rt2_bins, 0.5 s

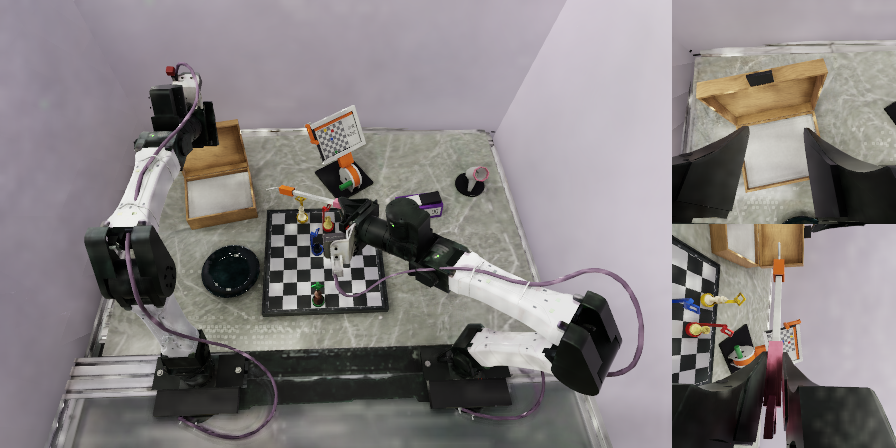R 280 -21 275, 56 79 -26, 36 5 93, 14. L 518 314 259, 86 1 -51, 0 -100 -2, 56. Camera -173 22 953, 52 -4 -86, -4 -100 2

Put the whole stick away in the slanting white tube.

0 128 128 128 128 128 128 255 141 134 129 127 134 145 88
